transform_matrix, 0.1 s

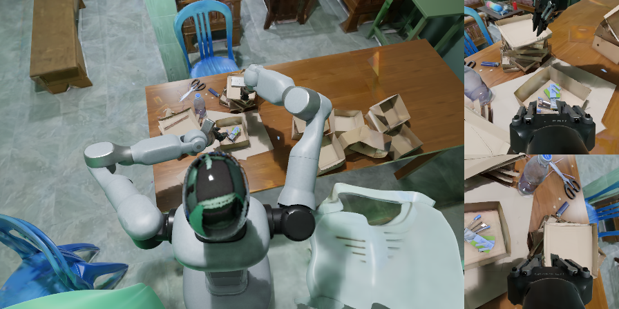R 720 -112 175, 42 15 -90, 91 -7 42, 18. L 545 -12 122, 60 -39 -70, -58 -81 -5, 41. Camera -172 -22 1254, 46 -2 -89, -4 -100 0
right matrix: -0.002 0.907 0.421 0.720 0.987 -0.066 0.145 -0.112 0.160 0.416 -0.895 0.175; gripper: 0.018
left matrix: 0.551 -0.579 0.601 0.545 -0.432 -0.814 -0.388 -0.012 0.714 -0.046 -0.698 0.122; gripper: 0.041

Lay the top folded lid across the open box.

right matrix: -0.007 0.906 0.424 0.723 0.988 -0.060 0.144 -0.108 0.156 0.420 -0.894 0.171
left matrix: 0.560 -0.587 0.584 0.505 -0.434 -0.809 -0.396 0.023 0.705 -0.032 -0.708 0.141; gripper: 0.042
